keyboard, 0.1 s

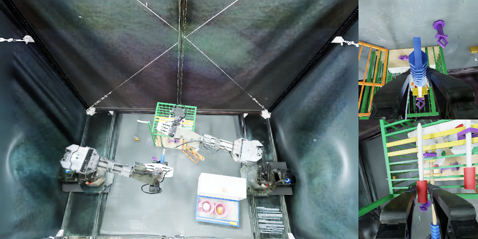R -43 992 421, -24 86 45, 92 35 -17, 14. L -73 1090 269, 8 87 49, -99 1 15, 20. Camera 1234, 2 90 44, 100 -2 0

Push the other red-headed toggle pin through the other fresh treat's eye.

R> x14 L> r1 w3 x20
